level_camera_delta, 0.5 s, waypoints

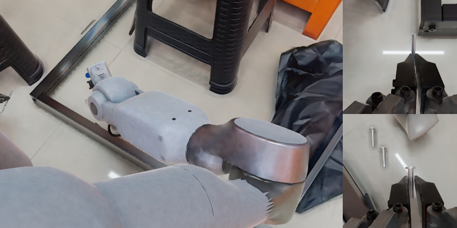R -176 866 461, -21 88 43, 90 0 44, 8. L -464 851 475, 27 85 45, 85 0 -52, 3. Camera 951, 0 89 45, 100 0 0

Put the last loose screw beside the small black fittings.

R480561506500497500492 L500500500500500500497
